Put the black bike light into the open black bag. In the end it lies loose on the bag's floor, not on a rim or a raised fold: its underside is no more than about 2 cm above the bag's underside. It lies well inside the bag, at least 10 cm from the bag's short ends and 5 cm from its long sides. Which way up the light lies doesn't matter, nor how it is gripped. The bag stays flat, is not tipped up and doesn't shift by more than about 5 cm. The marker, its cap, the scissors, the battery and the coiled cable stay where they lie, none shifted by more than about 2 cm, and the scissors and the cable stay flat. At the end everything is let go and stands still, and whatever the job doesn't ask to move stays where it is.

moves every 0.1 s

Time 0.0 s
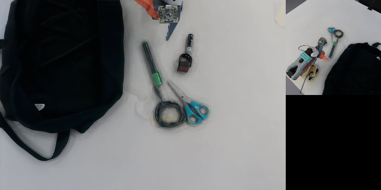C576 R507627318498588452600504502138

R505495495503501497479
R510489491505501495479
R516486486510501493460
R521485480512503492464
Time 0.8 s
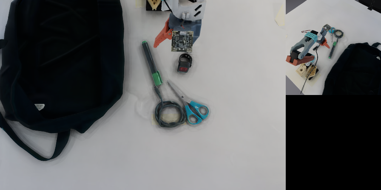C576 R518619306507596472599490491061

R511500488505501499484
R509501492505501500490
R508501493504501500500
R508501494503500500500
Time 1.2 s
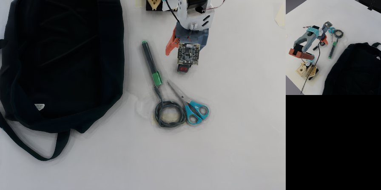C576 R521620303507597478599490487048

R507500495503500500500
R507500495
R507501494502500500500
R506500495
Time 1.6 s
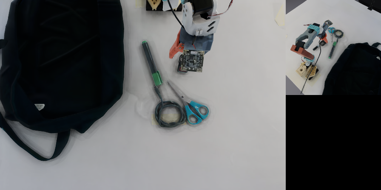C576 R523620301507598481598490486048

R504500498
R503500500
R502500500
R502500500
R502500500
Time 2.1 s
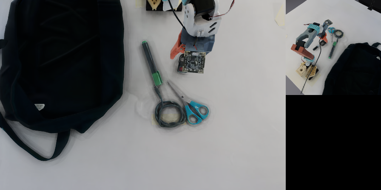C576 R523620301507598481598490486048

hold
hold
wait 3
R500509499503500501500
R500519499505500501500
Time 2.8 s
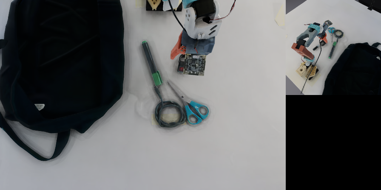C576 R523622301506599485599492486048

R500521500505500502500
R500517500504500501500
R497511501503500501486
R493505501501500501486
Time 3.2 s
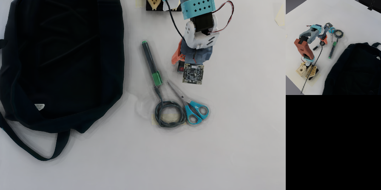C576 R523628301505599489599494486040

R494501500499500500469
R497501501500500500475
R497500500500500500484
R497500499500500500485
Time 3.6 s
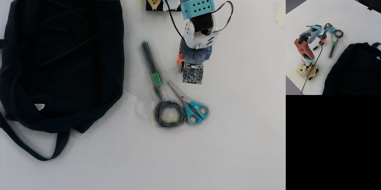C576 R523628301505599490599494486027

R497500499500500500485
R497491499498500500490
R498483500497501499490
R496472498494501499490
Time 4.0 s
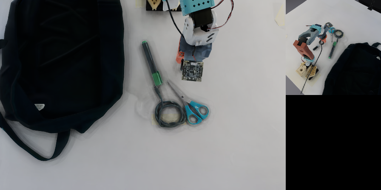C576 R522625302505599489599494486027

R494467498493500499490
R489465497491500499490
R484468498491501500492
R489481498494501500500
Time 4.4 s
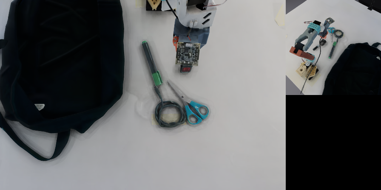C576 R518612301505598479599492487013

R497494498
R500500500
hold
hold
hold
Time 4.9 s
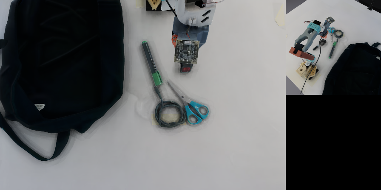C576 R518612301505597478599491487013

R508504499501497500522
R516509498502495500522
R518519500504493500528
R516526500505493501517
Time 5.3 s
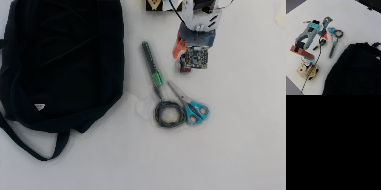C576 R522616300507598480599492493041

R511522502505494501510
R506519502505497501500
R502518501504499501500
R501516502504500501500
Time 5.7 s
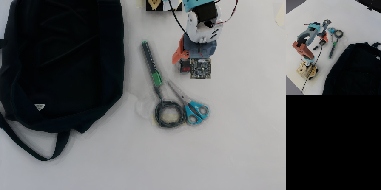C576 R524623299506599484600493496047

R501513502504500501500
R501512501504500501500
R502510501503500501500
R502508501
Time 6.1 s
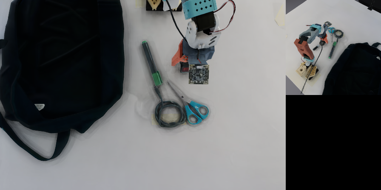C576 R524627300505599488600494496047

R502506501
R498504501502499501486
R495503502502499501486
R495503502501500501491
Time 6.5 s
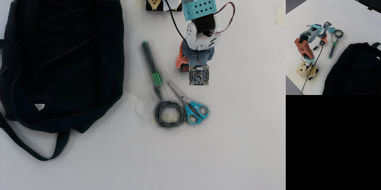C576 R524628300505599489600495497035

R498502501501500500476
R499501500501500500477
R499501500500500500485
R499501501500500500485
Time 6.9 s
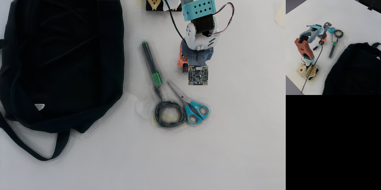C576 R524629300505599490600495497028

R499501500500500500485
hold
hold
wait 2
R499487500499500500490
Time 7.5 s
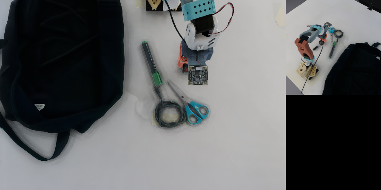C576 R524628300505599490600495497027

R497475500497500499490
R489463499492501499490
R481454497488500499490
R474463497488501501490
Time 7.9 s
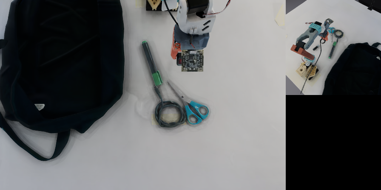C576 R517615301504598481600495498027

R471476498489501502490
R471482500491501504490
R470487500493502505490
R467491501495502506490
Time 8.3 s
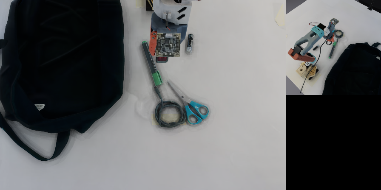C576 R505609300498596470600501497027

R468492501496502506490
R467493501497502507490
R465494500498501507490
R466495500498502507490
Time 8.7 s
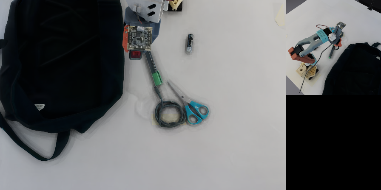C576 R492607301489594468599510496027

R467497501500502506490
R465498501500502506490
R466498500500502506490
R466500500501502505490
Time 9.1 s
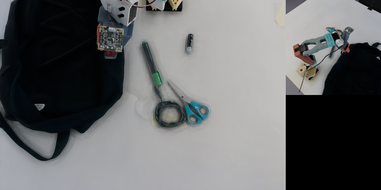C576 R477607302480594471598519494027

R465502500501501505490
R467503501502501504490
R468507501503502503490
R467512501503502502490
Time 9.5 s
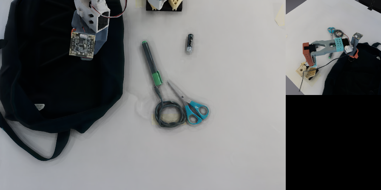C576 R463609303475594475597524494027

R470513501503501501490
R477519500504501499490
R481527500505500496490
R485528500505500496490
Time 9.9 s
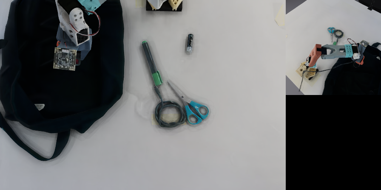C576 R454619303478596482598521495027

R492522500504500496490
R497519499503500497490
R499514499502500498490
R499509499501500499490
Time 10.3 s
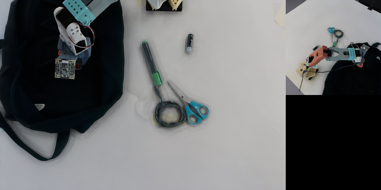C576 R453626303483598486598517495027

R499503498500500500519
R499500499500500500519
R500500499500500500515
hold
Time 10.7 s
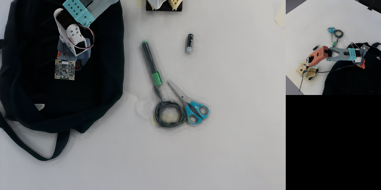C576 R452627303483598486598517495045

hold
hold
hold
R502487500498500503500
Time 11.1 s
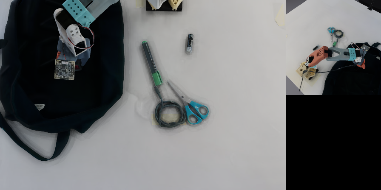C576 R452626303482597486598517495045

R504475500496500505500
R506460501493500508500
R507453502492500509500
R504470501495500506500
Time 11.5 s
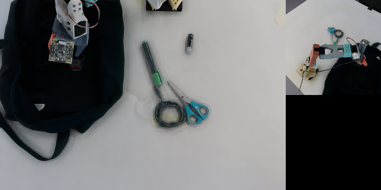C576 R453611303471593476596528493045

R502491500
R502500500
R502500500
R502500500
R502501500
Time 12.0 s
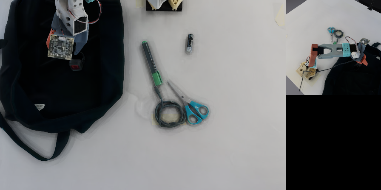C576 R453610303470592476595529493045

hold
hold
hold
hold
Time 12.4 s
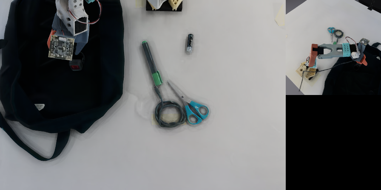C576 R453611303471593476596528493045

hold
hold
hold
hold
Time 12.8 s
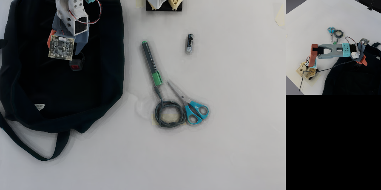C576 R453611304471593476596528493045

hold
hold
hold
hold
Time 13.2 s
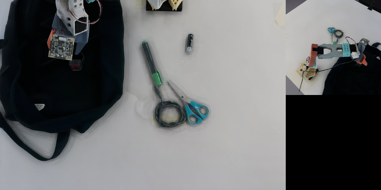C576 R453611304471593476596528493045

hold
hold
hold
hold
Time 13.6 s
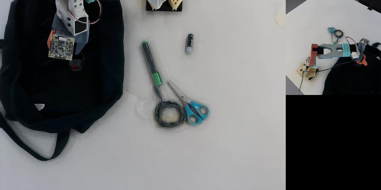C576 R454611304471593476596528493045

done
